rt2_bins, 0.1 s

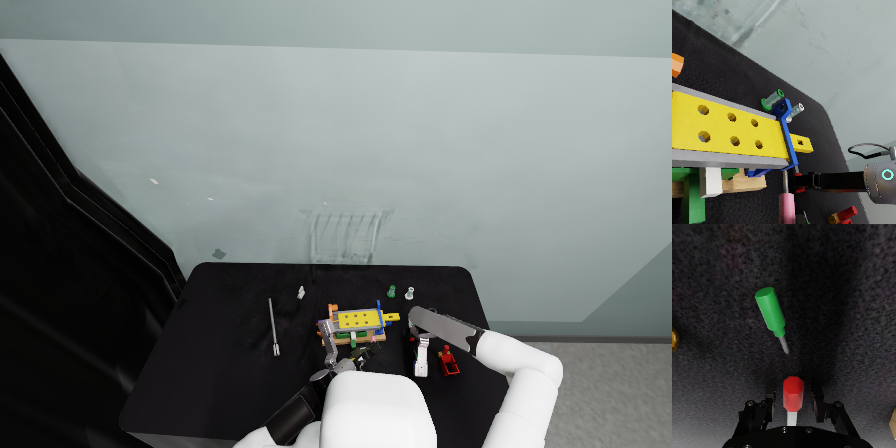R 510 -221 21, 28 -4 -96, 2 100 -3, 33. L 420 -54 116, 72 -54 -43, -11 -71 70, 14. Camera -79 65 1197, 70 2 -71, 5 -100 3

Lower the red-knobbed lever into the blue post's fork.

0 128 128 128 128 128 128 255 128 128 128 128 128 128 255
